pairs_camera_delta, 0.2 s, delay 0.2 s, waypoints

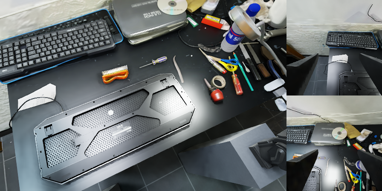R 187 -257 323, -32 -31 89, 91 -36 20, 86. L -354 -10 216, -32 -40 86, 91 -39 16, 86. Camera 493, 1 -39 -92

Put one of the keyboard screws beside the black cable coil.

R: position x=-99 y=+2 z=+57 rotation rx=-11.0 ry=+1.0 rz=-3.7
